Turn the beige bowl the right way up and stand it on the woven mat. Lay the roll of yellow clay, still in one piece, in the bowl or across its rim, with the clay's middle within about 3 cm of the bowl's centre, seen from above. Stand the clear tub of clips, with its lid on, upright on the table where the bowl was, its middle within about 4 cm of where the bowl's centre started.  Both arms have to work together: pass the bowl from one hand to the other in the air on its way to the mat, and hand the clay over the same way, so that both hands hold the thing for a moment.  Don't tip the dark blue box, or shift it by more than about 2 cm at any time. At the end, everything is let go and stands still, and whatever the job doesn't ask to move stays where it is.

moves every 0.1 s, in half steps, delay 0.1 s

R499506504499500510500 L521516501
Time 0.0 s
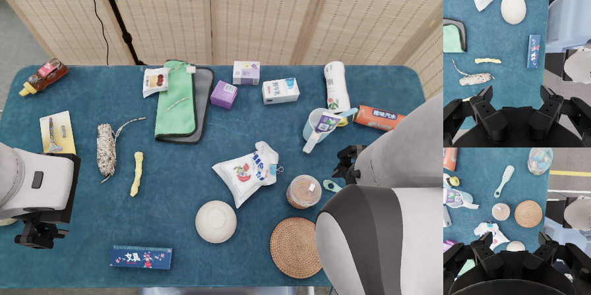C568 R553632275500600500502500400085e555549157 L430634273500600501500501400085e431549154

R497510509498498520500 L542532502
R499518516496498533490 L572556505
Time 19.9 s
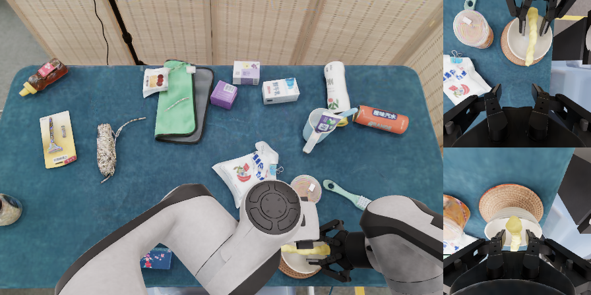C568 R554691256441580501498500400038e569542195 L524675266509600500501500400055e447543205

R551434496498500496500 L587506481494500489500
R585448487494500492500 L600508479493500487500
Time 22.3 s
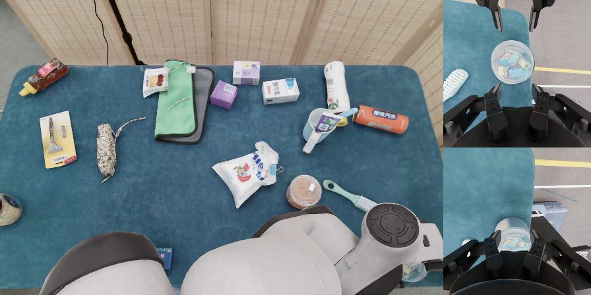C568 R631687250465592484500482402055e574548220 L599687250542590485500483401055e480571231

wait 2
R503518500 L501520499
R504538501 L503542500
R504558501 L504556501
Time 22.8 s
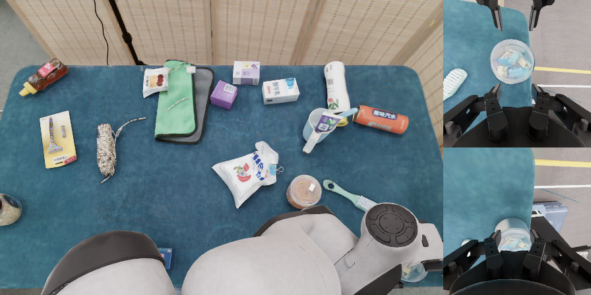C568 R631689250465592483500482402055e575549222 L599690250542590484500483402055e481573232

R504558504 L504556504
R503548506 L503544503
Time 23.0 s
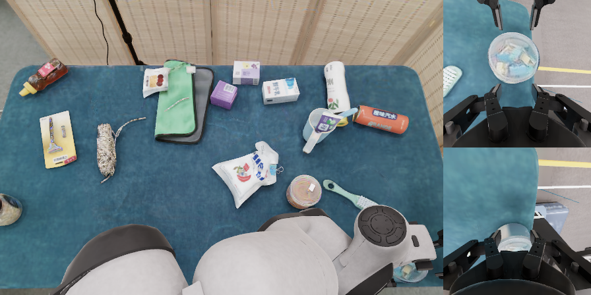C568 R631695250465592483500482402055e576551228 L599696250542589484500482402055e483576233

R504542504 L503540503
R494524503 L510522501
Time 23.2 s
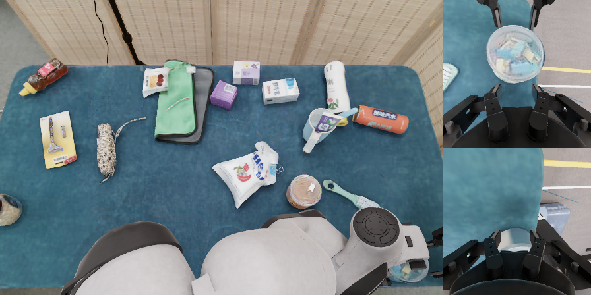C568 R631700250465592483500482402055e578554232 L599701250542589484500482402055e484579235

R487508502 L517508502
R483496503 L520496502
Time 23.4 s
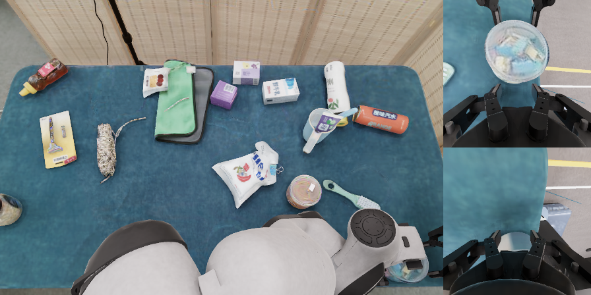C568 R631702250465592483500482402055e578555233 L600703250542589484500483402055e486581235

R484498499 L513500501
R489502497 L510502501
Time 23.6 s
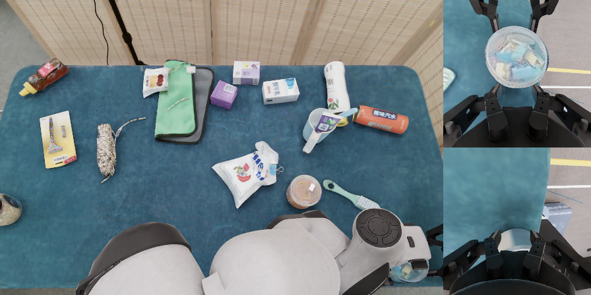C568 R629702251465592484500483402055e578555232 L602702250542589484500483402055e486582235

R489500500 L511502500
R489488500 L511490500
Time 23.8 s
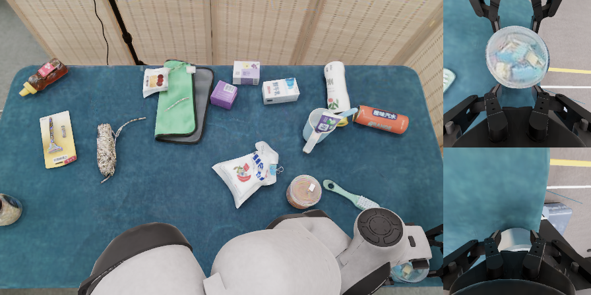C568 R629702250466592484500483402055e577554232 L602703250542589484500483402055e487582234

R489476500 L508478500
R487456499 L507456498
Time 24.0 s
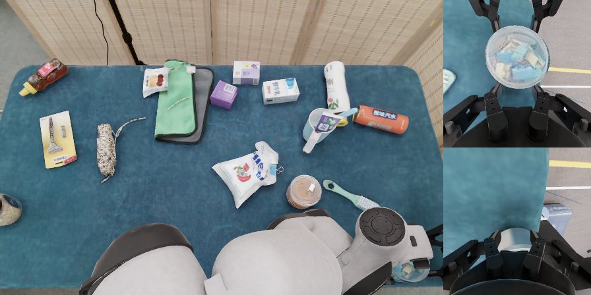C568 R629701251466593484500483402055e577553231 L603702251541590484500483402055e487582234

R487444499 L506438497
R487440499 L504432498
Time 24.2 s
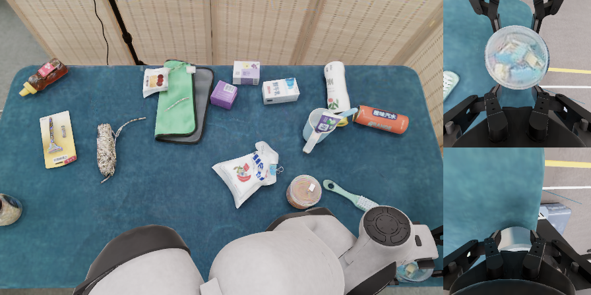C568 R629696251466593484500483401055e576551227 L603698251541590484500483401055e486580233

R487440499 L504436498
R487466499 L506462497
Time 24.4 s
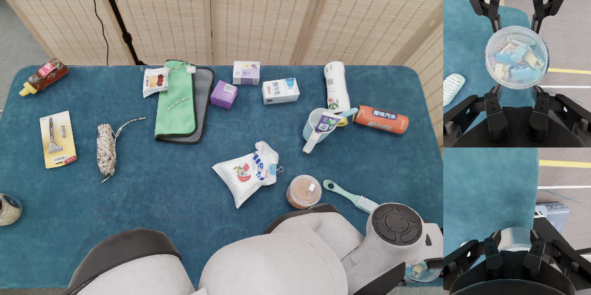C568 R629690251466593484500483401055e574548221 L603691251541590484500483401055e484576232

R486490497 L504486496
R486508497 L506502497
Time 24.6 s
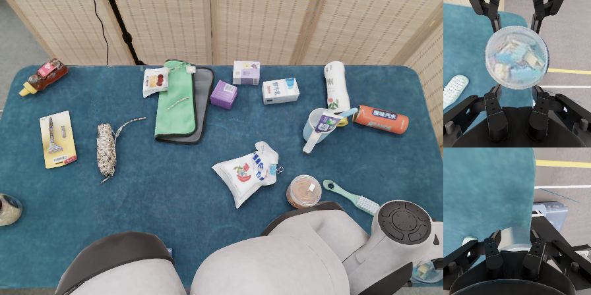C568 R629686251466593484500483401055e574547218 L603688251541590484500483401055e482574231

R489506500 L507498498
R490500502 L509492503
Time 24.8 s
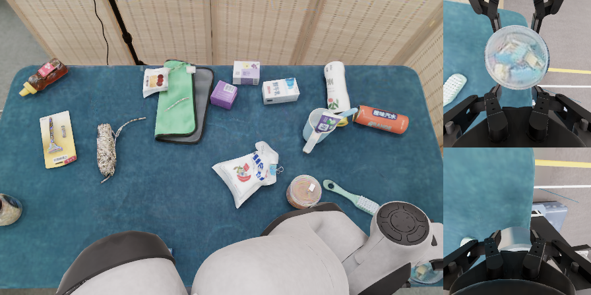C568 R629687250466593483500482402055e574547218 L603689250541590484500483402055e483574231

R490500502 L507492501
R490500502 L508494500
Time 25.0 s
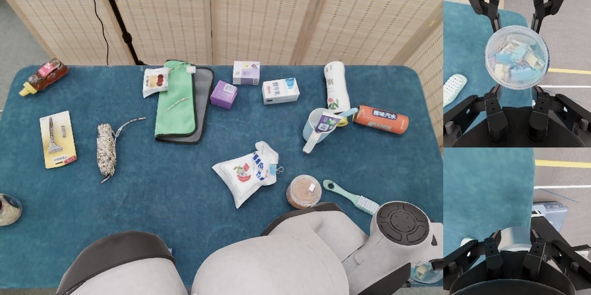C568 R629687250466593483500482402055e574547218 L603688250541590484500483402055e483574231

R489500500 L507496498
R489500500 L507496498
R489500500 L507496498
R489500500 L507496498
R489500500 L507496498
R489500500 L507496498
R482472502 L501466501
R476442505 L494438503
